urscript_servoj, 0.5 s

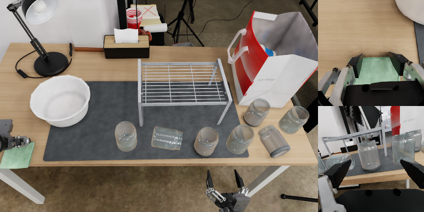R joints -97 67 26 121 28 16 9, 440 -246 79, 100 5 4, 6 -98 -20, 101. L joints 119 37 -44 -80 -129 19 -3, 602 483 11, 50 2 -87, 5 -100 0, 57. Camera 153 14 857, 58 -6 -81, -5 -100 4
servoj([-1.6983, 1.1622, 0.4455, 2.1060, 0.4845, 0.2757, 0.1492]) # right
rq_move(0) # right
servoj([2.0755, 0.6415, -0.7757, -1.3956, -2.2582, 0.3330, -0.0571]) # left
rq_move(111) # left

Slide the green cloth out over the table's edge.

servoj([2.0437, 0.6170, -0.7540, -1.4374, -2.2430, 0.3256, -0.0744]) # left
rq_move(115) # left
